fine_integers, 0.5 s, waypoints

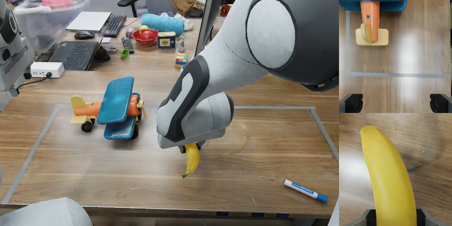R 450 -32 93, -2 0 -100, 29 -96 -1, 35. L 551 479 254, -1 -4 -100, -100 0 0, 77. Camera -151 19 736, 77 2 -64, 2 -100 0
45024,-3204,9314,-31025,-4627,352,3472,55113,47884,25393,21967,-22058,331,7653

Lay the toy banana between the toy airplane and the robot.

41021,17078,7972,-30705,-6739,35,0,55117,47877,25395,21973,-22053,328,7800
